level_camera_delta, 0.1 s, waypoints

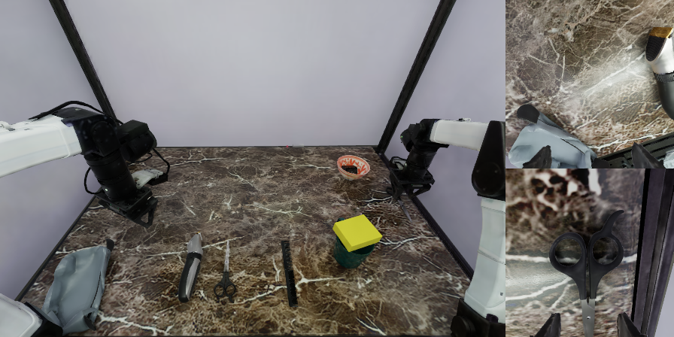R 493 547 504, 9 100 -2, 99 -9 -7, 44. L -280 430 328, -1 100 -1, 89 0 -45, 63. Camera 581, -1 65 76, 100 1 0

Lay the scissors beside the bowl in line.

R499513500500500502499 L500500500501500500501
